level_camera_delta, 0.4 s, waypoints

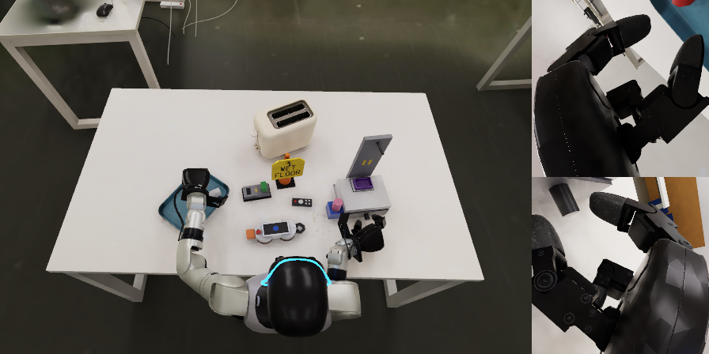R 348 1009 406, 21 63 75, 85 -49 19, 38, tips 4 61 132, 2 108 128, -40 45 61. L -234 976 526, -24 93 28, -18 24 -96, 35, tips -4 -65 131, -4 -105 134, -41 -42 56. Camera 1046, 0 87 50, 100 0 0

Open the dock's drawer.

R503506511500501500506t500500500i500499500 L500500500500500500505i500500500
